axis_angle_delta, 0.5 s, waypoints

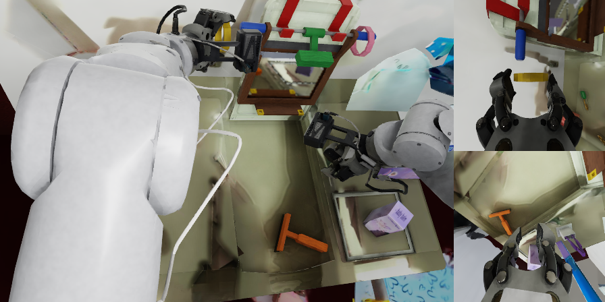R 402 -240 148, 13 17 -98, 82 -57 0, 30. L 638 5 258, 65 -63 -42, -58 -6 -81, 67. Camera 157 193 866, 35 -26 -90, -10 -97 24

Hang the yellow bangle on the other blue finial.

right position: -0.1 -0.1 -0.1; rotation: -0.54 0.77 -0.34 0.3; gripper: 3.0
left position: 0.6 -1.0 1.4; rotation: 0.28 -0.35 -0.89 5.3; gripper: 2.7
